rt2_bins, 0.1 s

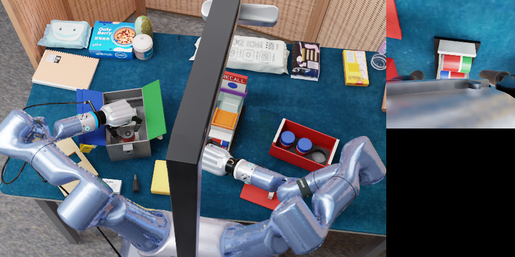R 312 -24 113, 47 -8 -88, 6 100 -6, 75, tips -23 60 137, -29 152 136, -29 83 76, -47 87 73, -63 88 64. L 366 274 87, -31 -27 -91, 67 -74 -1, 46, tips 33 77 135, 38 141 134, 36 85 76, 53 87 71, 71 91 66. Camera -339 -48 1463, 48 7 -87, 15 -99 0

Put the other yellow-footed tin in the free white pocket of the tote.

0 128 127 126 133 131 123 44 128 128 128 128 128 128 128 128 128 128 128 128 128 128 128 128 128 128 128 128 128 202 128 128 128 128 128 128 128 128 128 128 128 128 128 128 128
